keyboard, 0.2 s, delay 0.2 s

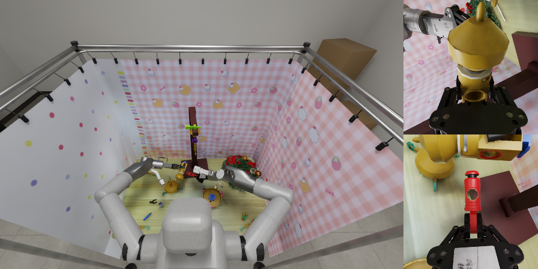R -28 1025 569, -68 64 36, 23 -28 93, 9. L -129 975 605, 97 24 1, -22 90 37, 36. Camera 1173, 1 72 69, 100 -1 0

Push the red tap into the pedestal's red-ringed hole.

R> d1 r4 w3 e1 j1 x9 L> x12
